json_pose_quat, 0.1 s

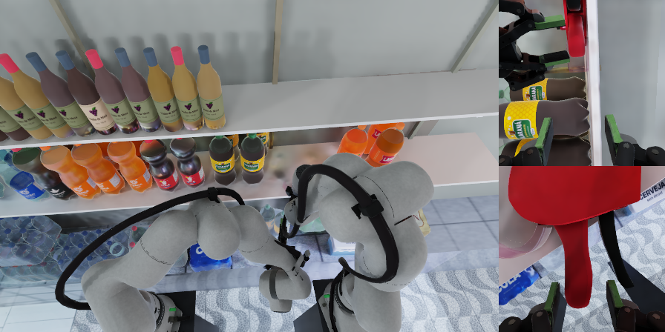R 409 -260 46, 19 -11 -97, -51 -86 0, 48. L 315 -167 23, 98 -17 0, 0 1 -100, 53. Camera -126 -9 1116, 57 -3 -82, -8 -100 -2
{"right": {"position": [0.409, -0.260, 0.046], "rotation": [0.029, 0.958, -0.265, 0.109], "gripper": 0.048}, "left": {"position": [0.315, -0.167, 0.023], "rotation": [0.457, -0.453, 0.543, -0.540], "gripper": 0.053}}

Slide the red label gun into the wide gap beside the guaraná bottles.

{"right": {"position": [0.418, -0.261, 0.035], "rotation": [0.037, 0.956, -0.268, 0.115]}, "left": {"rotation": [0.456, -0.453, 0.543, -0.540]}}
